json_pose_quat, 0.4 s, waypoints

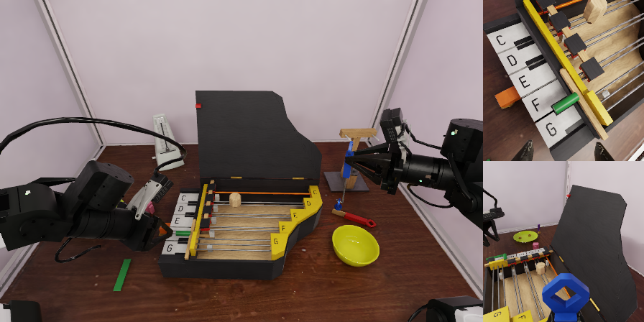R 256 -243 300, 49 86 -12, 87 -49 5, 14. L 191 170 162, 45 -49 -75, -59 -79 16, 50. Camera -163 -8 630, 78 -1 -62, -2 -100 -1
{"right": {"position": [0.256, -0.243, 0.300], "rotation": [0.318, -0.637, -0.395, -0.581], "gripper": 0.014}, "left": {"position": [0.191, 0.170, 0.162], "rotation": [0.180, 0.897, -0.266, 0.304], "gripper": 0.050}}

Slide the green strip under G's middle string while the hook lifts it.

{"right": {"position": [0.233, -0.292, 0.246], "rotation": [0.319, -0.670, -0.397, -0.540], "gripper": 0.000}, "left": {"position": [0.174, 0.212, 0.146], "rotation": [0.123, 0.953, -0.186, 0.207], "gripper": 0.055}}
